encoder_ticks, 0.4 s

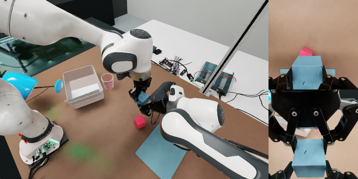R joints 17 55 49 -86 12 165 -65, 455 215 221, -3 81 -58, 100 3 0, 70. L joints -3 0 -31 -126 -1 128 -123, 457 240 245, -1 0 -100, 100 2 -1, 57. Camera 155 -2 772, 46 43 -77, 69 -72 0
2242,2675,2609,1074,2182,3931,1314,70,2019,2050,1697,609,2037,3504,643,57

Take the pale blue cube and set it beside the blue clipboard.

2243,2678,2609,1082,2178,3929,1316,16,2019,2050,1699,608,2038,3507,645,16
